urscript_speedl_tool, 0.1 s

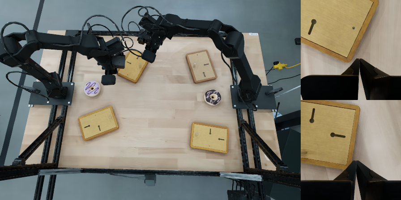R -15 822 528, -34 93 10, 30 1 95, 0. L -180 825 404, 21 98 -1, -3 0 -100, 0. Camera 884, -1 95 30, 100 1 0

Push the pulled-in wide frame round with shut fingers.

speedl(in_tool([0.004, 0.019, 0.002, 0.00, 0.00, 0.00]), a=5) # right
rq_move(255) # right
speedl(in_tool([0.003, 0.016, -0.003, 0.00, 0.00, 0.00]), a=5) # left
rq_move(255) # left
